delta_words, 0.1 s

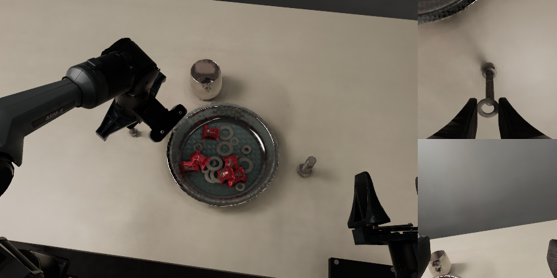R 261 492 160, -7 -4 100, 95 31 8, 100. L -152 650 349, -19 97 15, -63 0 -78, 18. Camera 741, 0 91 42, 100 0 0

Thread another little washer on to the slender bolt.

R tipaway 0 L left 1 down 5 tipnear 1 tipleft 1 close 6
